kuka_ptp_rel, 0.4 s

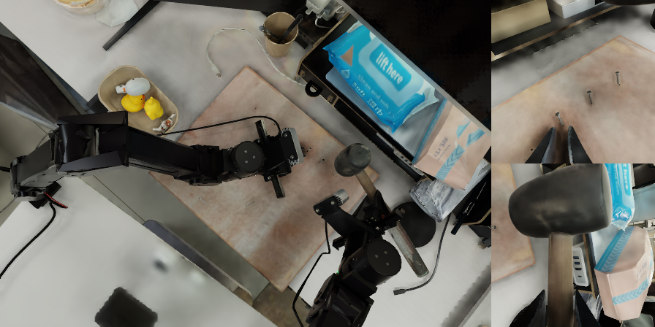R joints 2 77 41 8 -11 -76, 407 -252 144, 83 24 -51, 55 -21 81, 20. L joints -46 128 66 37 -12 -2, 414 -84 27, 74 -51 -44, -58 -82 -4, 12. Camera 180 -122 1022, 14 11 -98, 64 -77 0

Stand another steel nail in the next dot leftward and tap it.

R: GRIP(0.0)
L: PTP_REL {A1 1.88, A2 -6.99, A3 -0.10, A4 -15.27, A5 6.58, A6 12.48}
L: GRIP(12.7)
